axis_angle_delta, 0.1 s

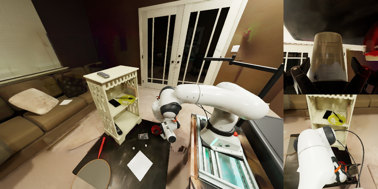R 353 -236 56, 31 -80 -51, 93 37 0, 88. Camera 255 553 967, 40 -76 -51, -90 -44 -4

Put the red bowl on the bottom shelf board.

position: -1.5 2.8 1.4; rotation: -0.90 -0.20 -0.39 0.8
